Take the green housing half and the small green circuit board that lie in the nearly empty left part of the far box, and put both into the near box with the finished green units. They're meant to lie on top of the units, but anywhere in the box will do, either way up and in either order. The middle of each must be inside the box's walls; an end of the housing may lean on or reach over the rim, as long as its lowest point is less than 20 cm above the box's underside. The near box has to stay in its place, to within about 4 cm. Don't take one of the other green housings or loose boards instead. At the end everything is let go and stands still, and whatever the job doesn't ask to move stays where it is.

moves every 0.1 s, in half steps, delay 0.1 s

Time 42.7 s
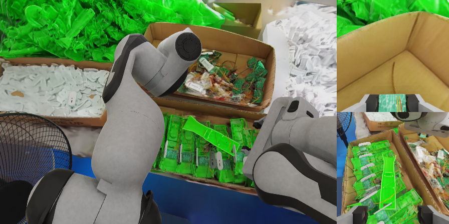C560 R552662325460582540548481586057e588562209 L496687410475579556577481561030e472624272

L498494501
L498492501
L499492502
L498496501
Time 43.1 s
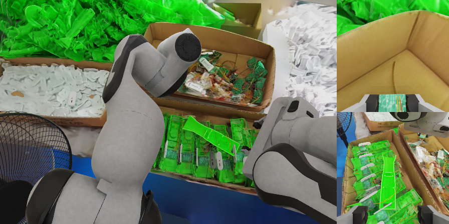C560 R552662325460582540548481586057e588562209 L495687410476579556577481560030e472623272

hold
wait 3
L499486498
L498474493
L495456482
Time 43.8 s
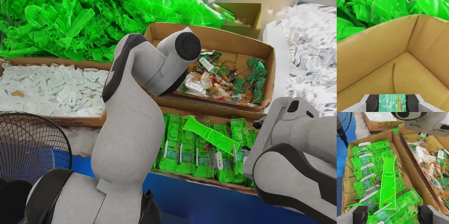C560 R552662325460582540548481586057e588562209 L495685410475579556577481561030e473621271

L493450471
L495444443
L497442420
L497462396498494499500
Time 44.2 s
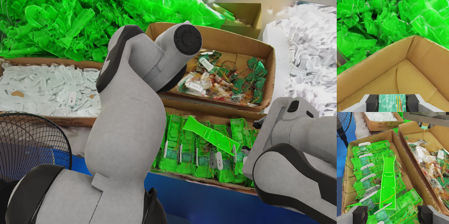C560 R552662325460582540548481586057e588562209 L494674402475579556577481561030e475603266

L494482391498490499500
L496502391498490499500
L496506393498488499500
L494504393498486499500
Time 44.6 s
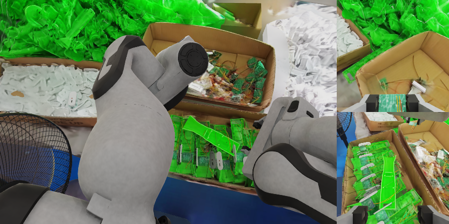C560 R552662325460582540548481586057e588562209 L494670381472580552572482567030e480582253

L496504393498488499500
L496506391496488499500
L494506391496488499500
L495528405498490499500
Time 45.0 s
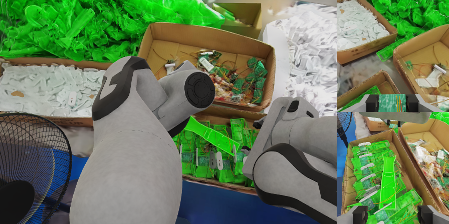C560 R552662325460582540548481586057e588562209 L492671359467582547565484574030e482571241

L498552417498492499500
L497570456
L499564487
L500544506
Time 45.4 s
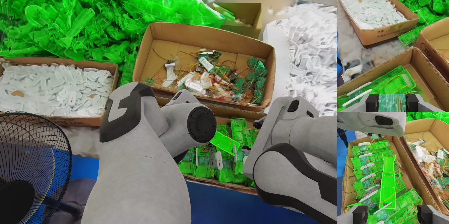C560 R552662325460582540548481586057e588562209 L492682345465583544561485578030e485569235

L503532503
L506514500
L504504501
hold
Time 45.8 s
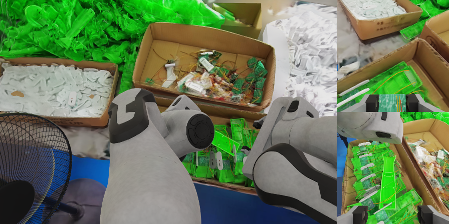C560 R552662325460582540548481586057e588562209 L491687345465582544561485578030e488573238

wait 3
L502508501
L500514500
L500516500
L502514501
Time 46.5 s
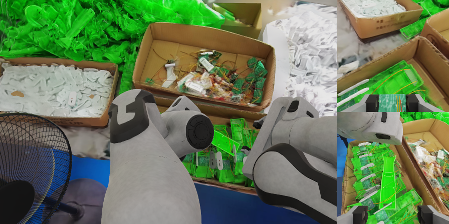C560 R552662325460582540548481586057e588562209 L491689345465582544561485577030e488573238

L501512502
L501516502
L501518502
L502516501
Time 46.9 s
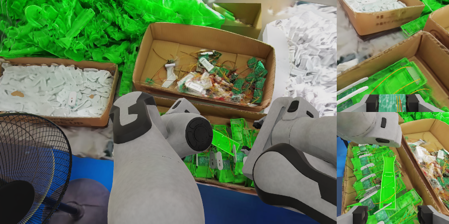C560 R552662325460582540548481586057e588562209 L492691345465582544561485577030e489575239

L502514501
L500518500
L500500500
L500500500
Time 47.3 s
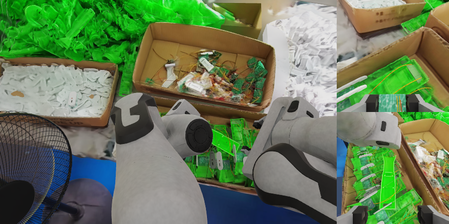C560 R552662325460582540548481586057e588562209 L492693345465582545561484577030e490576240

hold
hold
hold
hold
L500502500500500500517
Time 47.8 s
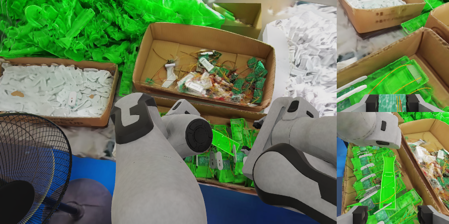C560 R552662325460582540548481586057e588562209 L492692345465582545561484577030e490576240

L500502500500500500517
L500500500500500500510
hold
hold
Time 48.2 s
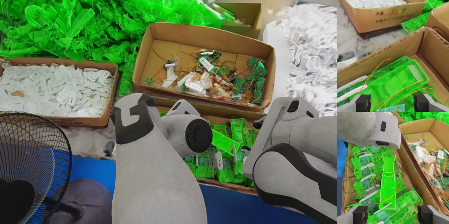C560 R552662325460582540548481586057e588562209 L492693345465582544561484577046e490576240

hold
hold
hold
L500484500
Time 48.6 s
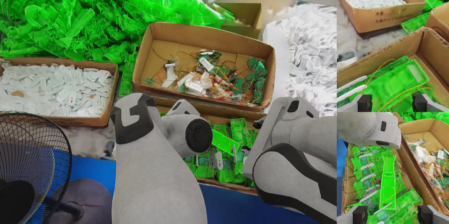C560 R552662325460582540548481586057e588562209 L492693345465582544561484577044e490576239

L500468500
L492430490
L487406480
L476398460
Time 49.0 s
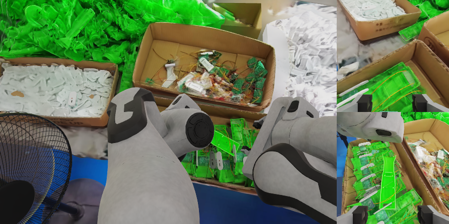C560 R552662325460582540548481586057e588562209 L491683345465582545561484577044e486570236

L468406450
L471434455
L480450468
L489478487
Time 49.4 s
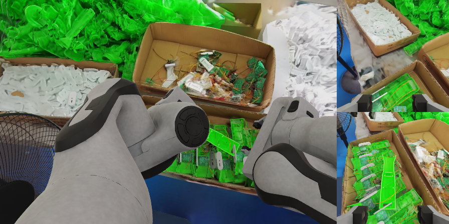C560 R552662325460582540548481586057e588562209 L486665336466583544562484577044e474557225

L498496493
hold
hold
hold
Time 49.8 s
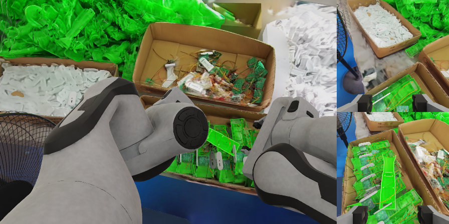C560 R552662325460582540548481586057e588562209 L485664335465583544561484577044e471556223

hold
hold
hold
hold
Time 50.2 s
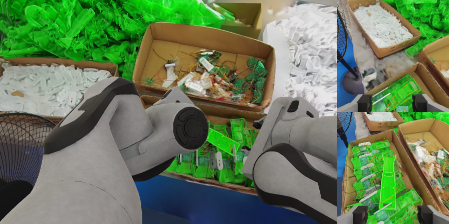C560 R552662325460582540548481586057e588562209 L485664335465582544561484577044e471556223

hold
hold
hold
hold
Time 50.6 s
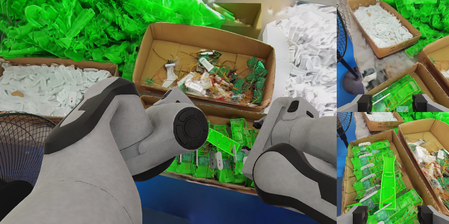C560 R552662325460582540548481586057e588562209 L485664335465582545561484577044e471556223

hold
hold
hold
hold
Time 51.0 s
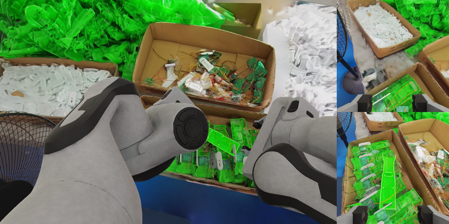C560 R552662325460582540548481586057e588562209 L485664335465582545561484577044e471556223

hold
hold
hold
hold
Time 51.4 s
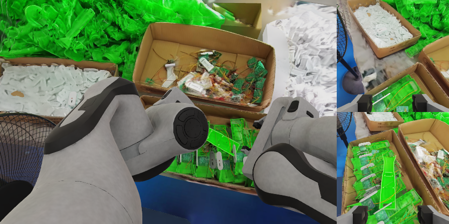C560 R552662325460582540548481586057e588562209 L485664335465582545561484577044e471556223

done
